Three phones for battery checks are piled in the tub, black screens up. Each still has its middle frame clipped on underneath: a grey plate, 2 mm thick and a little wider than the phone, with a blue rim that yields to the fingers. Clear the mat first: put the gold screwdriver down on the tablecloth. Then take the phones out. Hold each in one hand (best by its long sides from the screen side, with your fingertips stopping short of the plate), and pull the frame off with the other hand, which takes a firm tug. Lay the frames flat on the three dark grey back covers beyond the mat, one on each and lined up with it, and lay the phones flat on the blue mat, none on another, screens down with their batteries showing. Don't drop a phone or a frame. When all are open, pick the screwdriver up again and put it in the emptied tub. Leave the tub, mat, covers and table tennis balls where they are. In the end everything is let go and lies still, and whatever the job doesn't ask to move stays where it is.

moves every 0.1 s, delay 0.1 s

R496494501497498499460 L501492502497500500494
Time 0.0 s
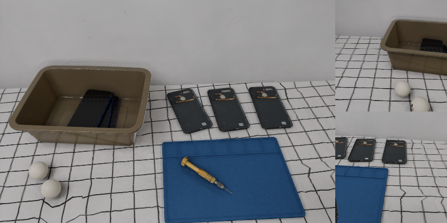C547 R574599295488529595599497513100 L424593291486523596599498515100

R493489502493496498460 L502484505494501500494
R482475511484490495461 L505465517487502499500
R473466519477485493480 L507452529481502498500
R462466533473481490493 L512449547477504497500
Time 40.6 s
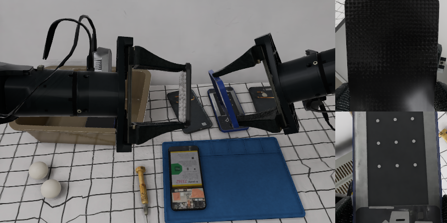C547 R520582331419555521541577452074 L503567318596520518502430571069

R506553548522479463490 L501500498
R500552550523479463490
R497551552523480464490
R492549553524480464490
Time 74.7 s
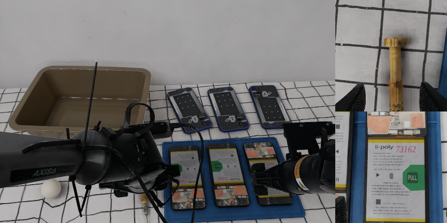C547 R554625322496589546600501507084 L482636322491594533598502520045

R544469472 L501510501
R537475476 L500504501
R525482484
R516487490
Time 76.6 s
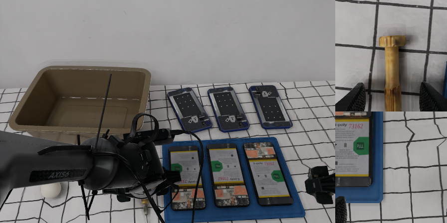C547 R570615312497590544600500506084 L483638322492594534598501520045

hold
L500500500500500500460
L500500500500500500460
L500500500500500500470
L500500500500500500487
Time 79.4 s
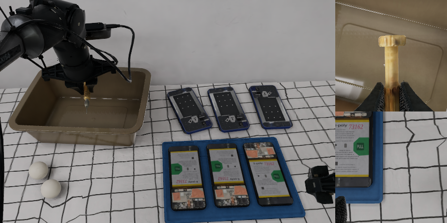C547 R570615312497590544600500506084 L447615372490595531598503521013

L501555520503501498490
L505543514504501497490
L505535510504501498490
L504522507503500498490
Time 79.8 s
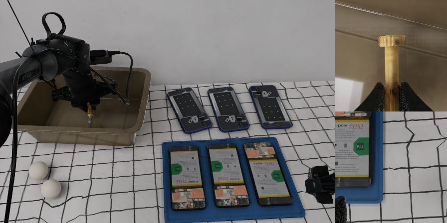C547 R570615312497590544600500506084 L446633376491595530598502520013

L504514506503500498490
L503505505503500499490
L503499505503500499490
L502498503
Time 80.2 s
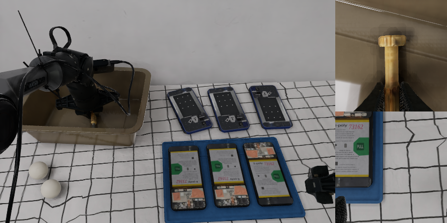C547 R570615312497590544600500506084 L446637376492595532598501521013

L503498503
L502498503
L502497503
L502498502
L502498502
L502498502
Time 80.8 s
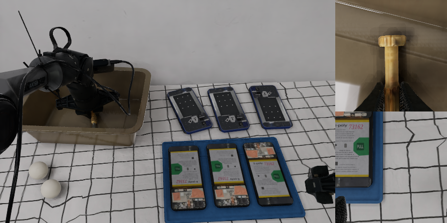C547 R570615312497590544600500506084 L446637377492594532598501521013

L502498501
L501498500
L501498501
L501499501
L501498501
L501498500
L501499500
L501499500500500500532
L501499500500500500532
L500499500500500500523
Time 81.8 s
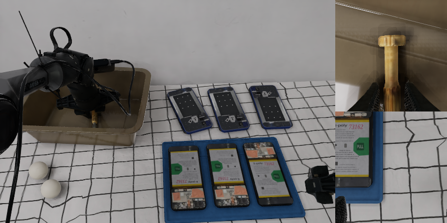C547 R570615312497590544600500506084 L447637377492594533598501521030

L500499501500500500505
hold
hold
hold
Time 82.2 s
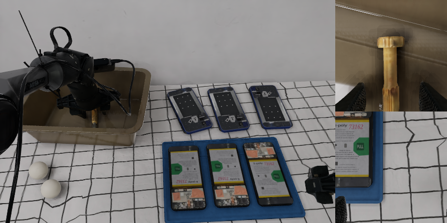C547 R570615312497590544600500506084 L447637377493594533598500520044

L499493499
L499486499
L499465494
L499447489
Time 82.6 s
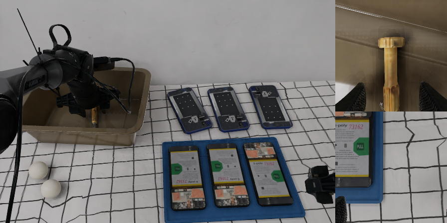C547 R570615312497590544600500506084 L447633377492594532598501521044

L500436484
L501433481
L501444481
L502454483
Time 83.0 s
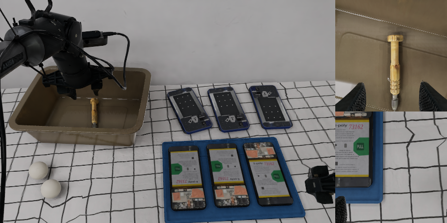C547 R570615312497590544600500506084 L446614373492594534598501521044

L502469487
L502480490
L502490494
L502496496
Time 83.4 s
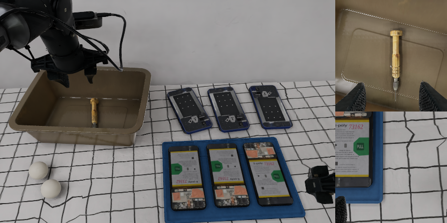C547 R570615312497590544600500506084 L446603370492594533598501521044

L502498498
L502499498
L502499498
L502499498
L502499499
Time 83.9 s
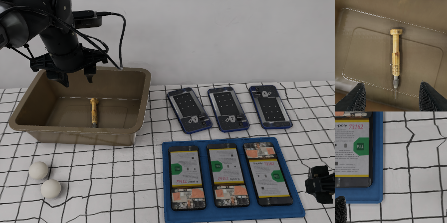C547 R570615312497590544600500506084 L447603369492594533598501521044

hold
hold
hold
hold
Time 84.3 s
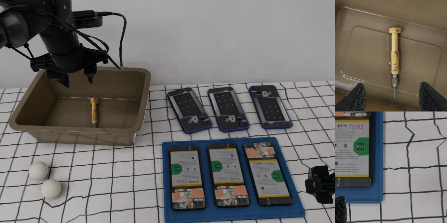C547 R570615312497590544600500506084 L447603369492594533598501521044

hold
hold
hold
hold
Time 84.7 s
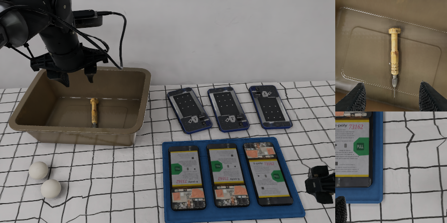C547 R570615312497590544600500506084 L447602369492594533598501521044

hold
hold
hold
hold
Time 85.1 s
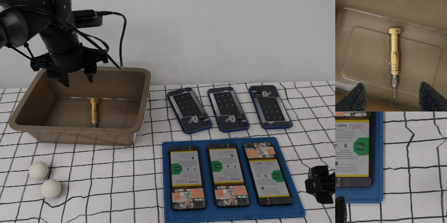C547 R570615312497590544600500506084 L447602369492594533598501521044

hold
hold
hold
hold
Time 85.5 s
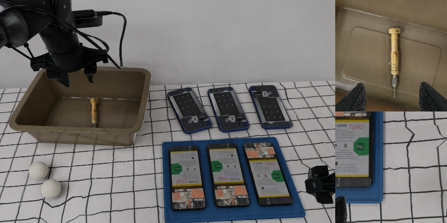C547 R570615312497590544600500506084 L447602369492594533598501521044

done
